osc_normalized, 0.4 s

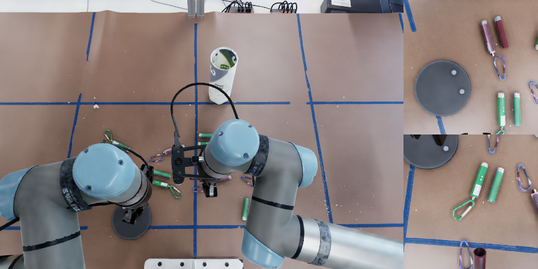R 329 -31 83, -1 16 -99, 100 7 1, 12. L 272 117 121, 0 0 -100, 96 -28 0, 22. Camera 186 -20 795, 35 -1 -94, -2 -100 1

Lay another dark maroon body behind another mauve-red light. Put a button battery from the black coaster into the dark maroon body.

[0.059, -0.080, -0.049, -0.292, -0.045, 0.103, 1.00, -0.017, 0.052, -0.103, 0.000, 0.000, 0.000, 0.49]
